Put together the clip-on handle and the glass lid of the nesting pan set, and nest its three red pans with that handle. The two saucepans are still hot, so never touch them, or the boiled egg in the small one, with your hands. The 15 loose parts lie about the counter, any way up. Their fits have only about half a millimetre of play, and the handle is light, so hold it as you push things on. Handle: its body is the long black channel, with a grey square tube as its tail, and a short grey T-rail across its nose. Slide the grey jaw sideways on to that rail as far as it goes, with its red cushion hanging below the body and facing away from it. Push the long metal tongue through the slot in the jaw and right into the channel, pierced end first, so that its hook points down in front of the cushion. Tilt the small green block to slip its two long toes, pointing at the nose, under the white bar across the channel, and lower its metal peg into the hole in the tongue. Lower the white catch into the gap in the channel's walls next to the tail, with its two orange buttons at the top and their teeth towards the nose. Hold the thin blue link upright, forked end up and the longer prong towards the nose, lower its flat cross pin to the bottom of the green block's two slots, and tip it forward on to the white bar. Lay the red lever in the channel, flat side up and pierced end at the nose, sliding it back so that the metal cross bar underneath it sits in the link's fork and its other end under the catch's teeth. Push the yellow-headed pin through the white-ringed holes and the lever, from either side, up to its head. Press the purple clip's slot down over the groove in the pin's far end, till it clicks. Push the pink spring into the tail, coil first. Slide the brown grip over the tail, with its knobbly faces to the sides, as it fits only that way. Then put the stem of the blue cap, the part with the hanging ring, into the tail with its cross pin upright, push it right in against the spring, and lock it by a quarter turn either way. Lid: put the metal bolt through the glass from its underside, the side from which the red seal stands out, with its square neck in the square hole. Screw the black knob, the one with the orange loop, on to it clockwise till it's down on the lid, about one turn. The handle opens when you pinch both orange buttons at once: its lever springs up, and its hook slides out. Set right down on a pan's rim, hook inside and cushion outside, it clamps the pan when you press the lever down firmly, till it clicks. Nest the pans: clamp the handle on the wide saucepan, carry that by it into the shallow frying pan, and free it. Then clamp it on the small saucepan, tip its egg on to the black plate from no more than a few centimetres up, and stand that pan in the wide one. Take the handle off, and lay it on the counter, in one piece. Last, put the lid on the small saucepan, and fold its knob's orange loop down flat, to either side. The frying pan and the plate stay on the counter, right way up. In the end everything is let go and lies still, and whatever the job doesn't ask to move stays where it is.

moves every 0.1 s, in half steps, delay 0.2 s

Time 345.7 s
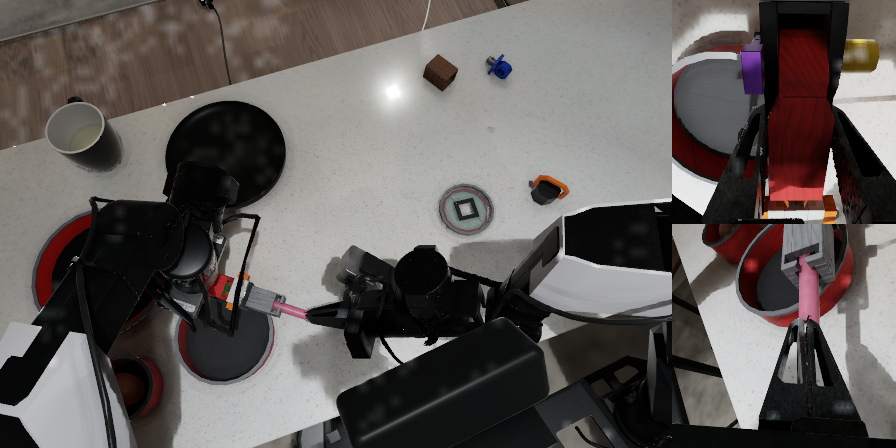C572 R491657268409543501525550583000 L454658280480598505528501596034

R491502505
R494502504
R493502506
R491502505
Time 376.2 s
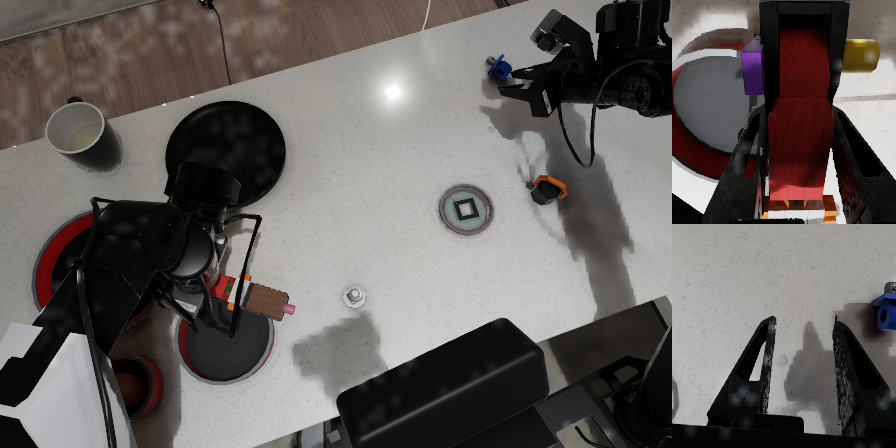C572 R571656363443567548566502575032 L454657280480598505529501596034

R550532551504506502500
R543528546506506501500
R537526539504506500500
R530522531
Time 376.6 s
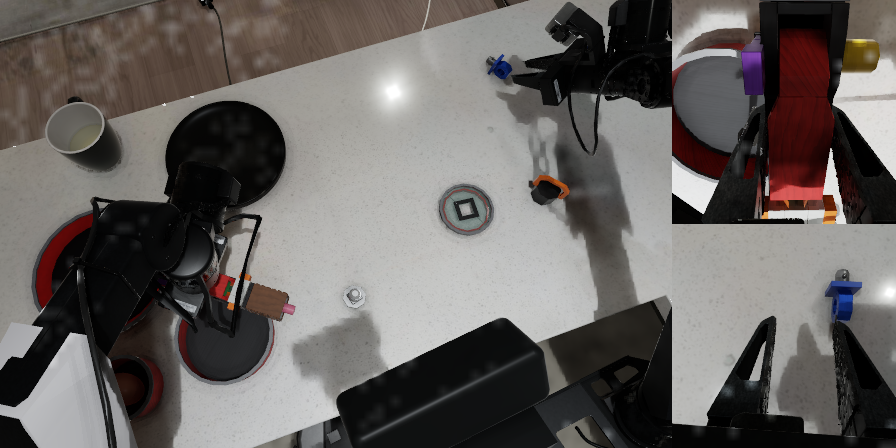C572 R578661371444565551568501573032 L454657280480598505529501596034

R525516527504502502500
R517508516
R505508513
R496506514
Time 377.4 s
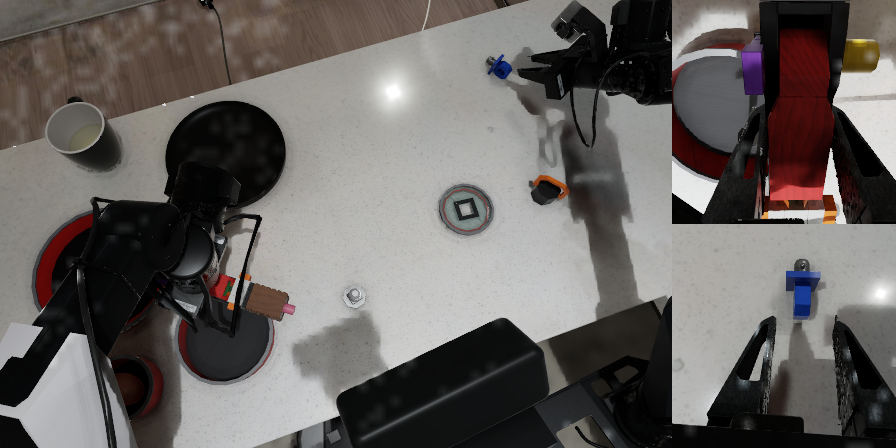C572 R581666377445564553569500572032 L454657280480598505529501596034

R491506509
R497502507
R499500506
R500500504
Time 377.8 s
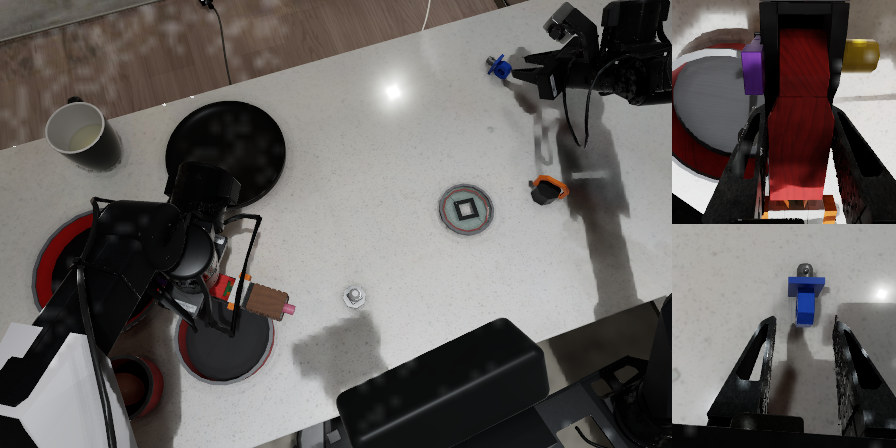C572 R580668378444564553569500572032 L454657280480598505529501596034

R500500504
hold
hold
hold
hold
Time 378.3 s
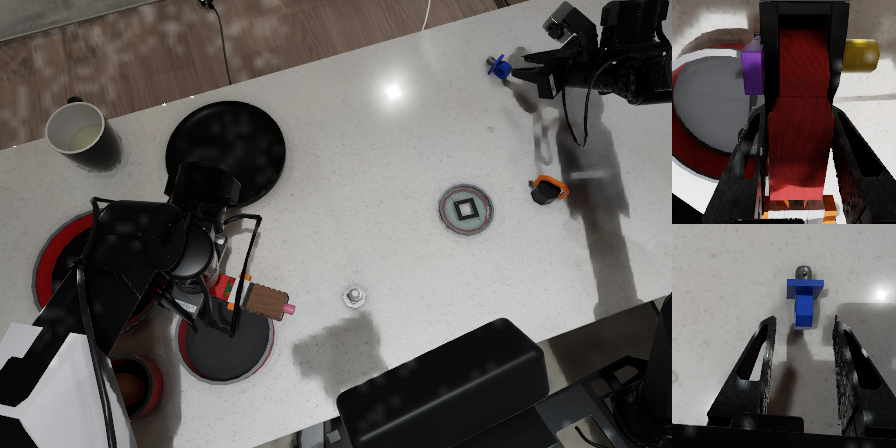C572 R580668378444564553569500572032 L454657280480598505529501596034

hold
R491512509499498502500
R483524519500494504500
R478532519498494504500
R479534517498494504500
R483526514
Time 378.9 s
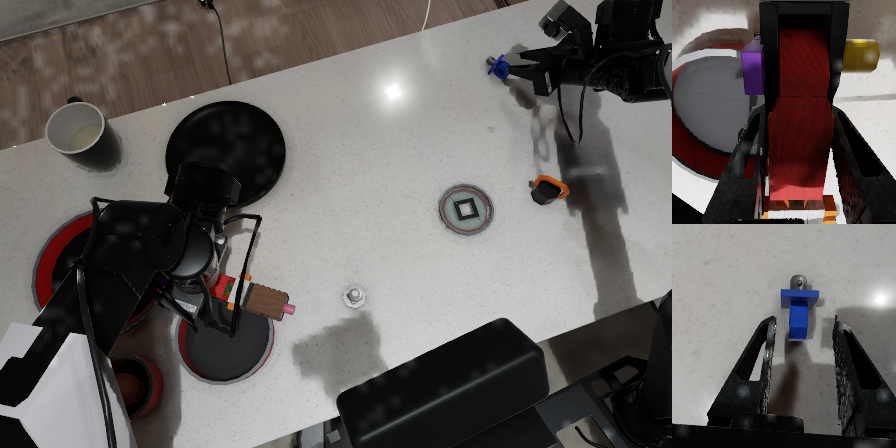C572 R578671381443563553568500573032 L454657280480598505529501596034

R484520510
R488514508
R491506505
R497504501
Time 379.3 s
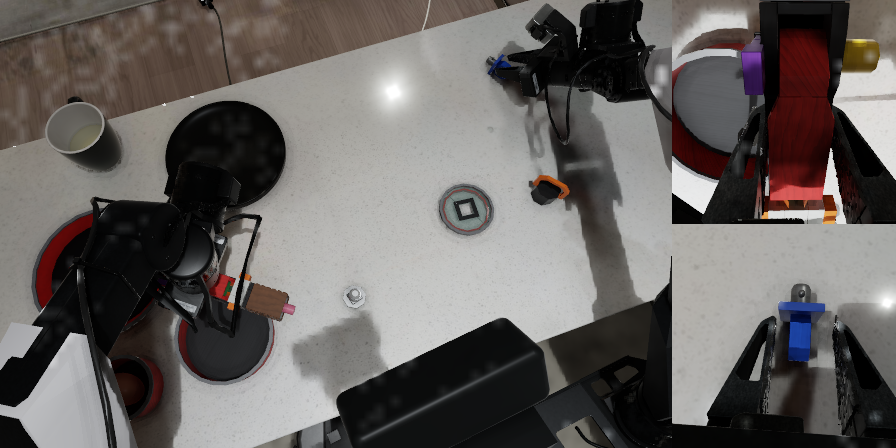C572 R575674384441562551567502575032 L454657280480598505529501596034

hold
R498500499501500498468
R498500499499500497468
R498500499498500499482
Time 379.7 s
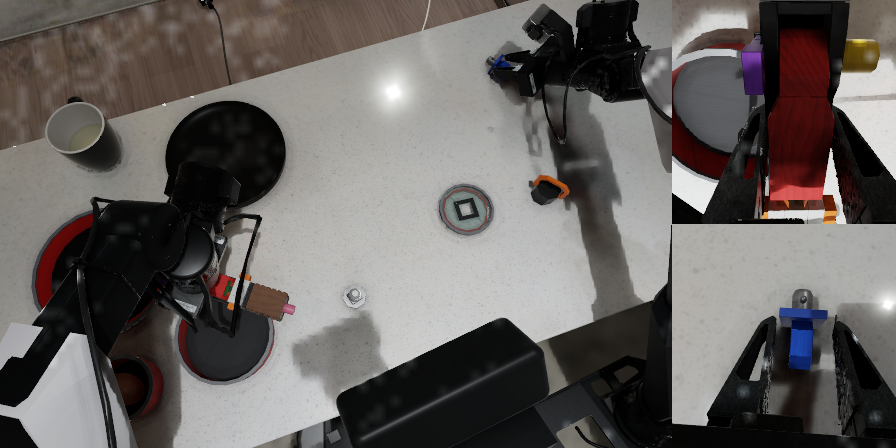C572 R574675384441562551567501575015 L454657280480598505529501596034

R500500500500500500489
R500500500500500500489
R498500499500500500489
R500500500
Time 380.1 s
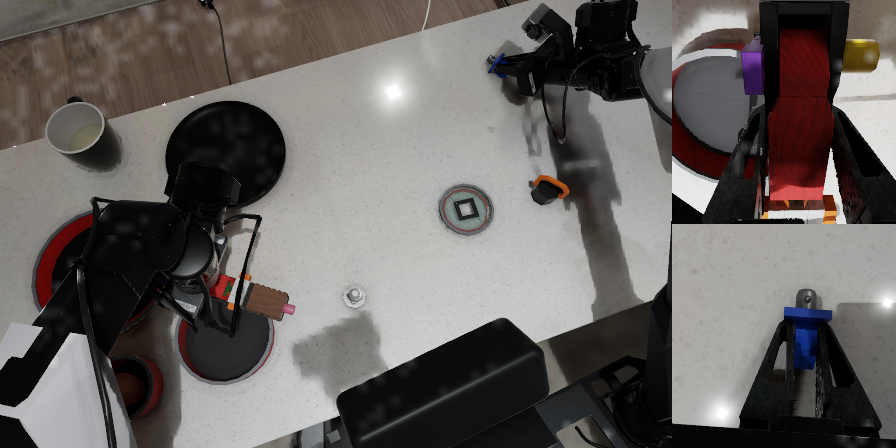C572 R574675384441563551567502575012 L454657280480598505529501596034

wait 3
R502484501
R504468500
R504460500
R503450503
R505466504
R505482504
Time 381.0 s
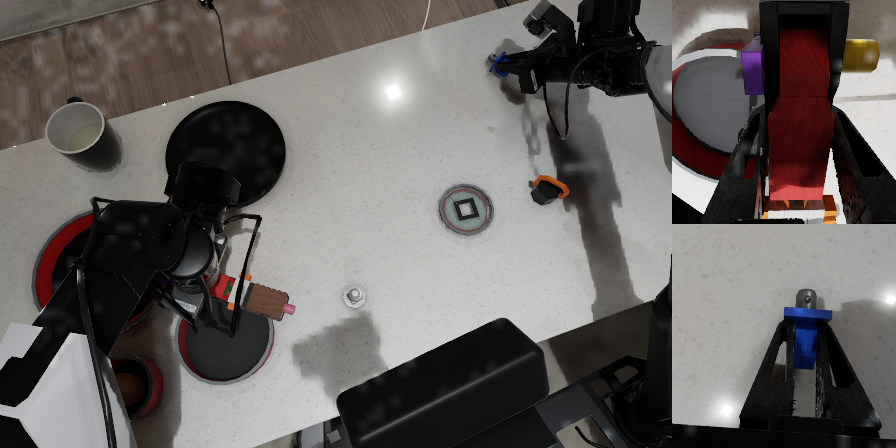C572 R574670383441563550567503574012 L454657280480598505529501596034

R505494502
R505496502
R505498502
R505498502
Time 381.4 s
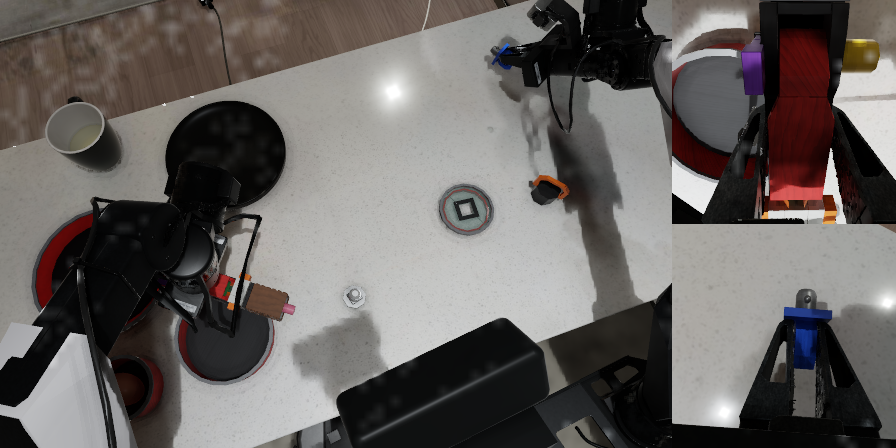C572 R574668384441563551567502574012 L454657280480598505529501596034

hold
hold
hold
hold
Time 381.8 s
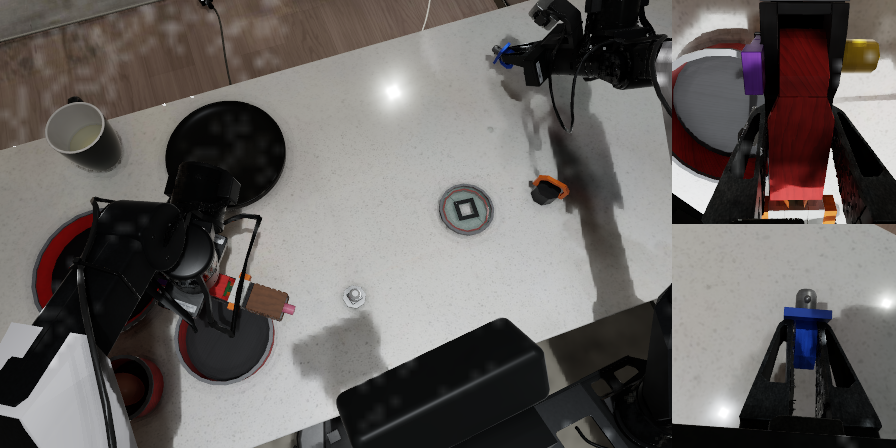C572 R574668384441563551567502574012 L454657280480598505529501596034

hold
R480494476495500498490
R461488454488498497490
R446480440485496495490
R455482458490496498490
R458484457491496496490
R456488447487496494490
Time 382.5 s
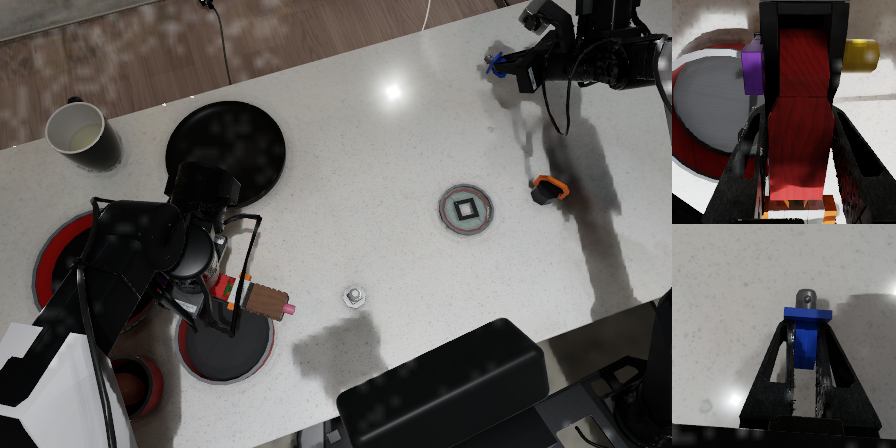C572 R568665376442568545565506575012 L454657280480598505529501596034

R445486436485496495490
R442484434485494493490
R444488435486494492490
R444490435486494492490
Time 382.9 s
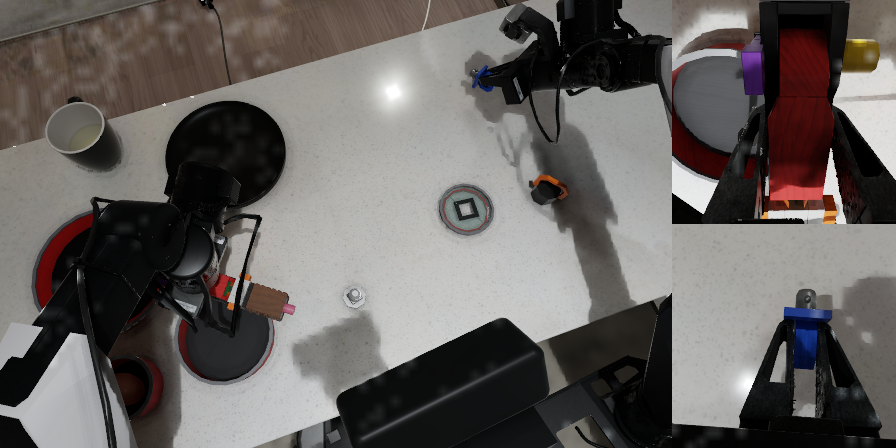C572 R560664366445574538564509576012 L454657280480598505529501596034

R444492433489494491490
R444494433489492491490
R443494433487492490490
R444496435490492489490
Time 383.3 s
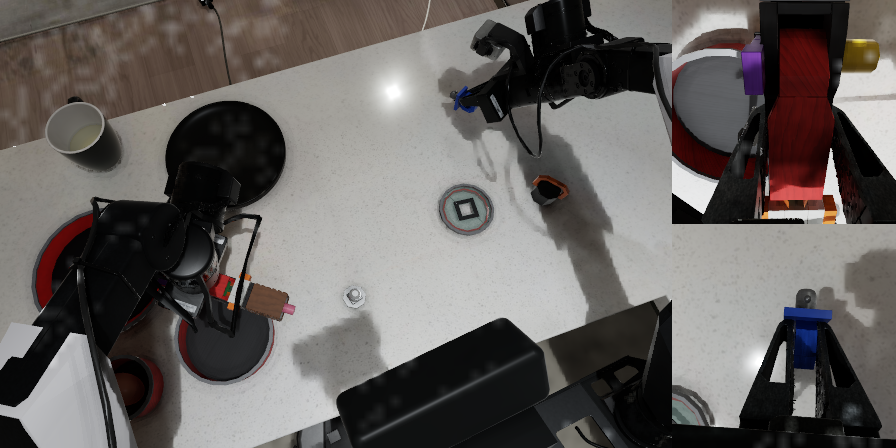C572 R550662355449580530562511578012 L454657280480598505529501596034

R444496435492492490490
R443492437493492490490
R444496435492490488490
R444500435492490488490
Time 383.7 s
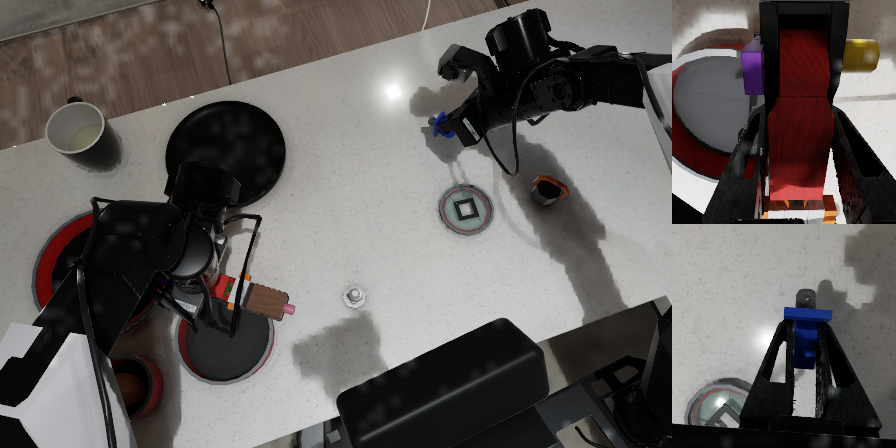C572 R540663341455587521559511580012 L454657280480598505529501596034

R444500435494490489490
R464502458496492494490
R464502458497492492490
R459506451497492488490
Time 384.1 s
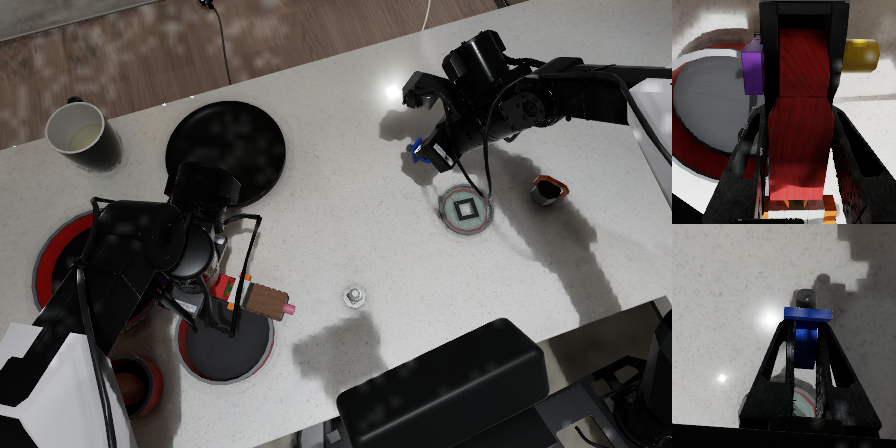C572 R532663332459590515555511583012 L454657280480598505529501596034

R442506434495488487490
R461506456497492492490
R464508458499492493490
R462512452500492489490
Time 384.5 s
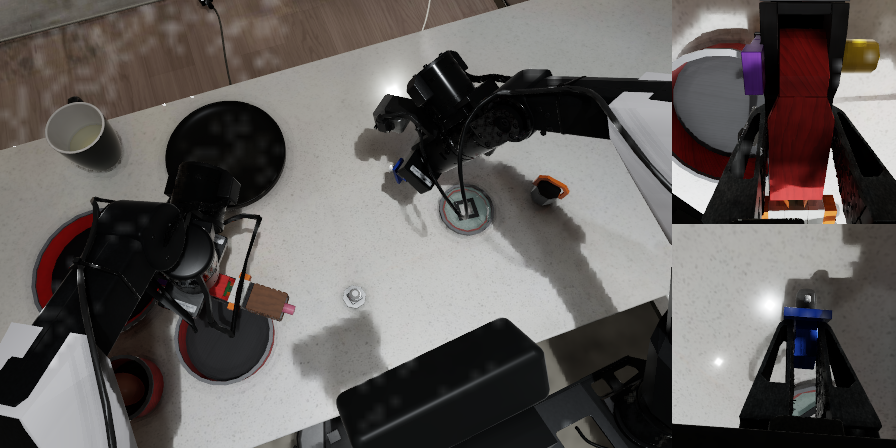C572 R525663323466593512551508585012 L454657280480598505529501596034

R446514434499488488490
R463512455497492492490
R466514458500492491490
R468516459502492490490
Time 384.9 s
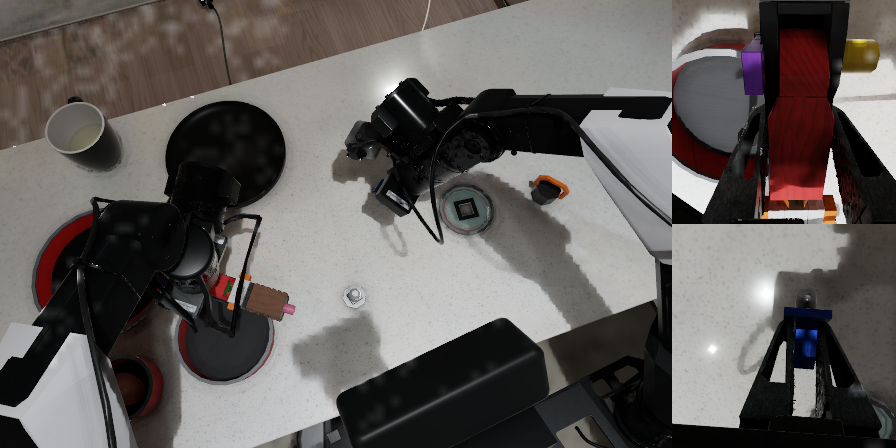C572 R518665314471595510547505588012 L454657280480598505529501596034

R460514451501490492490
R469514457501492492490
R479510473501496494490
R490516484
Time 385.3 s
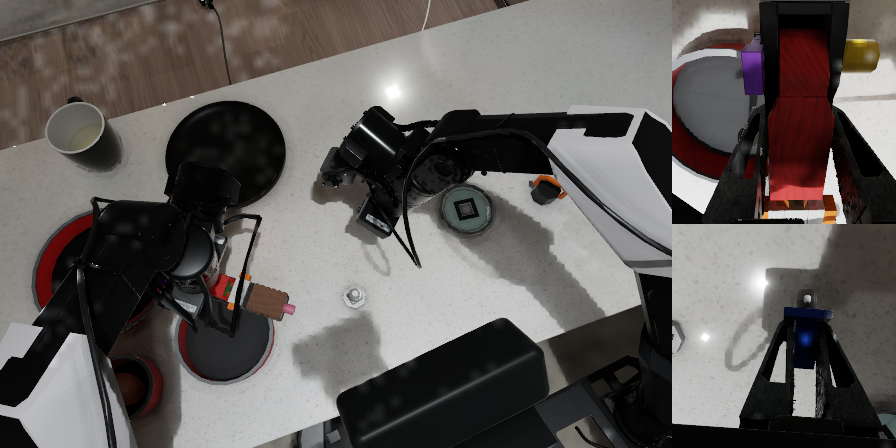C572 R513668308477597510544501590012 L454657280480598505529501596034

R498520495
R501522498
R503522497
R503520497
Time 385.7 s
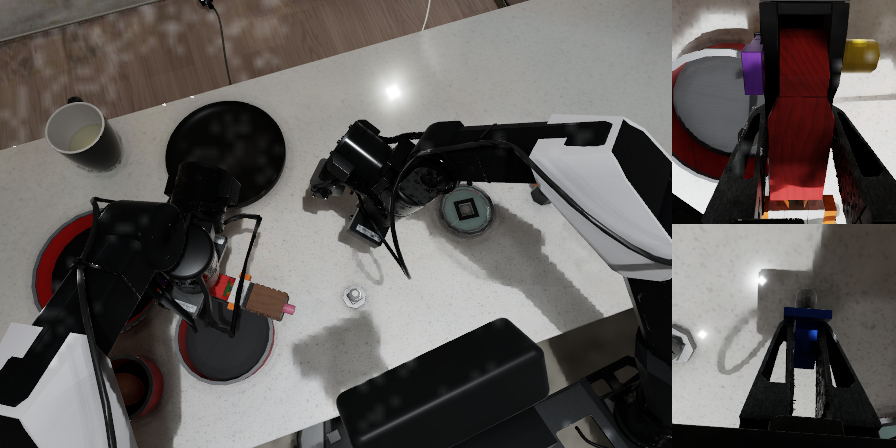C572 R511670307477597510543501590012 L454657280480598505529501596034

R503518499
R503516499
R503514499
R503514499
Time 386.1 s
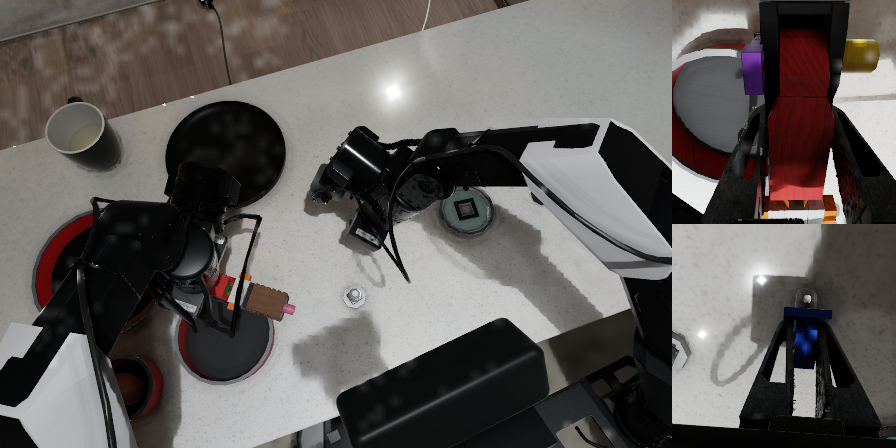C572 R511673307477597510543501590012 L454657280480598505529501596034

R503510499
R503506499
hold
hold
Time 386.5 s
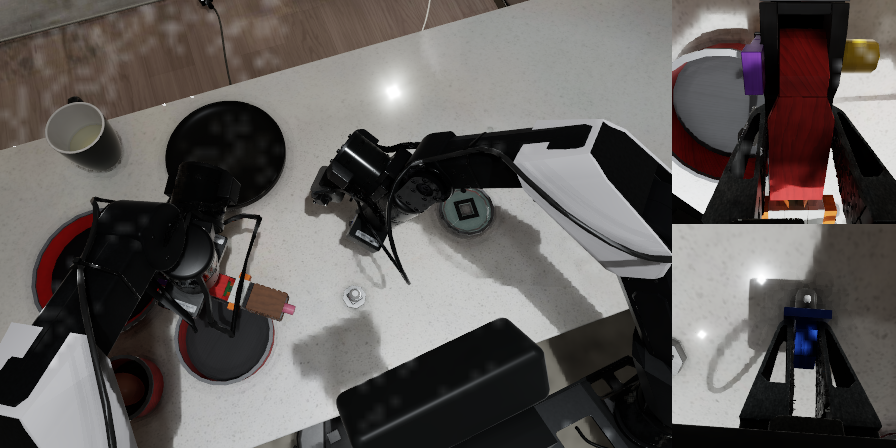C572 R511674307477597510543501590012 L454657280480598505529501596034

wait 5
R501502498498498499521
R501502498498498499521
R502502501500500500517
hold
hold
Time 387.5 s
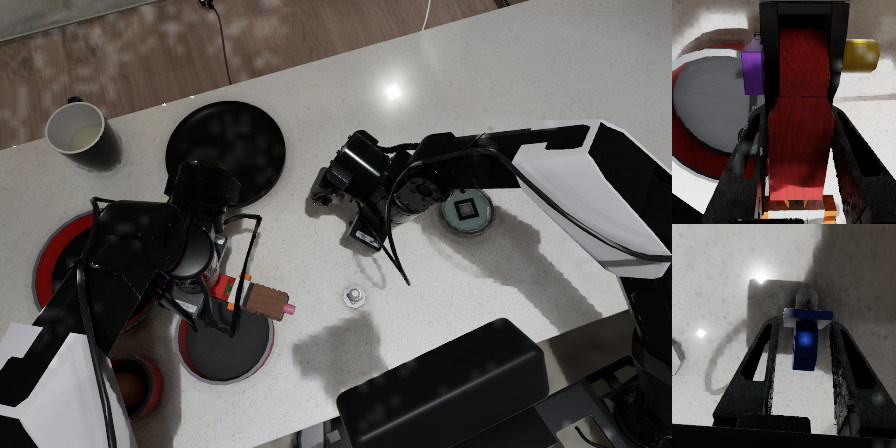C572 R511675307478597510543500590031 L454657280480598505529501596034

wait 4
R498490499
R498480499
R502470496
R502464495
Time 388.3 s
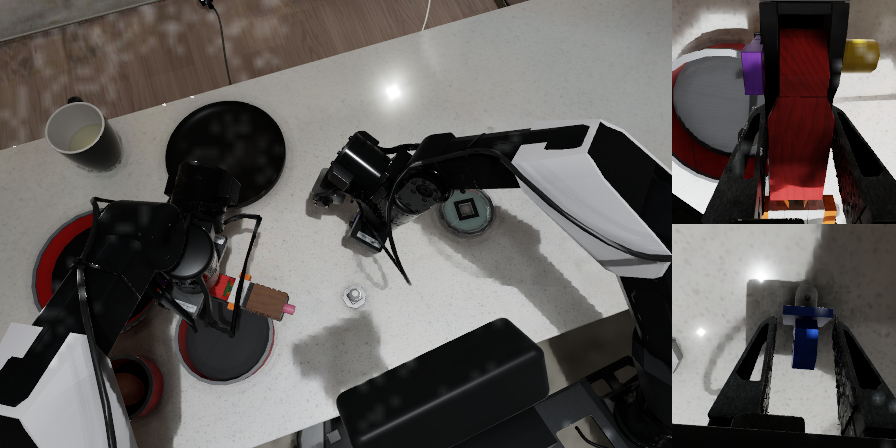C572 R512674306479597509543501590032 L454657280480598505529501596034

R506452492
R509442489
R503456493
R499478497
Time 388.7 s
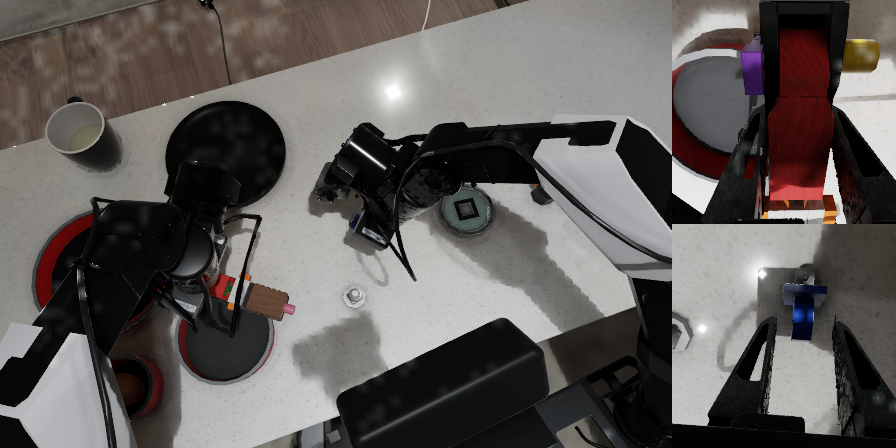C572 R514667306479597509542501591032 L454657280480598505529501596034

R497494497
R500500496
R500500496
R498500495
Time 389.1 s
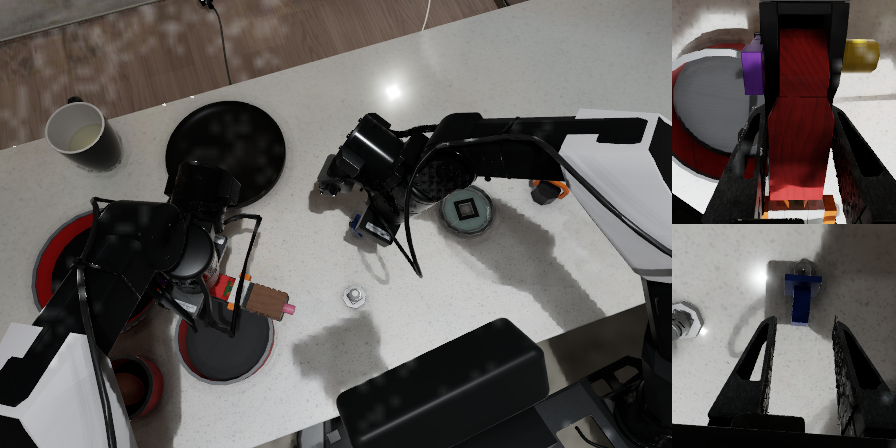C572 R514664306477597510543501590032 L454657280480598505529501596034

R499500497
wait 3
R498520504504500502500
R497540507507498503500
R498550504505498502500
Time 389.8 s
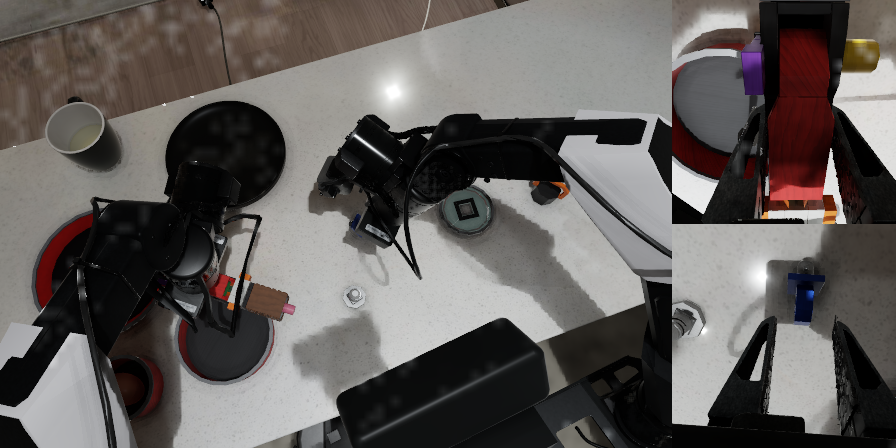C572 R513664306476597511543500590032 L454657280480598505529501596034

R499546502504498502500
R498536505
R499530506
R500522504
